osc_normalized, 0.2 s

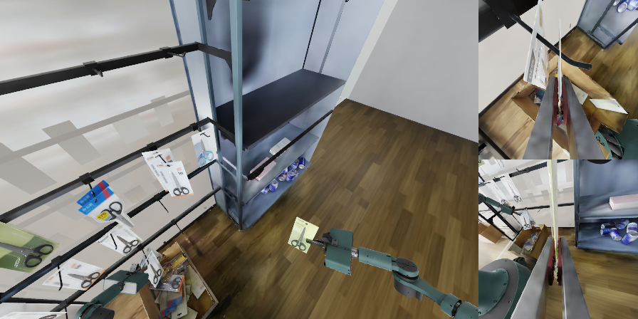R 516 -288 667, 41 78 -46, 82 -54 -20, 2. L 458 477 421, 58 -13 -80, -10 -99 9, 2. Base. Camera 304 0 1383, 68 0 -73, 0 -100 0

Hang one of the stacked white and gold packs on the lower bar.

[0.000, 0.000, 0.000, 0.000, 0.000, 0.000, 1.00, 0.036, 0.044, -0.017, 0.033, -0.110, -0.058, 1.00, 0.000, 0.000, 0.000]
